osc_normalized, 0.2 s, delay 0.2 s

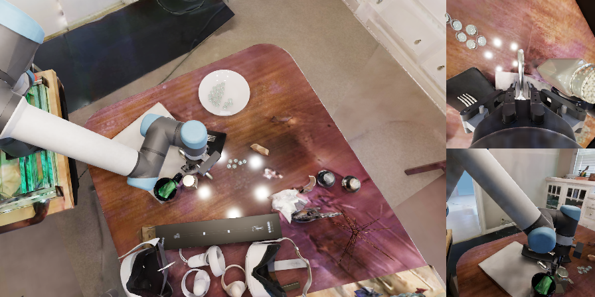R 594 -273 25, -11 -7 -99, -84 -53 13, 25. Camera 637 -489 948, 8 26 -96, 96 -29 0

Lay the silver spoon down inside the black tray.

[0.000, 0.000, -0.007, 0.000, 0.000, 0.000, 0.47]
